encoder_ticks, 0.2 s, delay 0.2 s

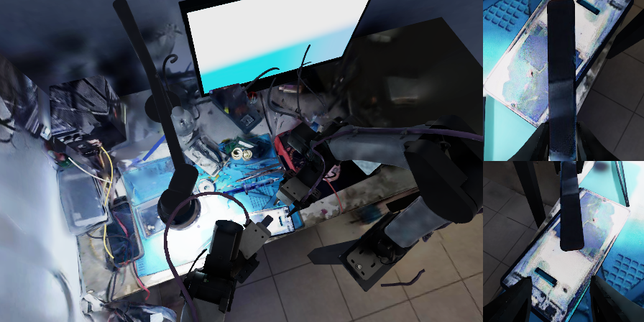R joints 3 102 48 -45 -52 -101, 230 -165 58, -14 78 -61, 99 17 -1, 40. L joints -51 102 57 -19 13 25, 215 -24 53, 9 -48 -87, -99 -17 0, 18. Camera 183 14 762, 29 -22 -93, -61 -80 0
2083,3210,2592,1532,1455,897,40,1462,3208,2695,1833,2200,2338,18

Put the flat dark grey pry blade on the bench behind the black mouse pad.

2145,3232,2568,1632,1417,980,40,1462,3208,2695,1833,2200,2338,0
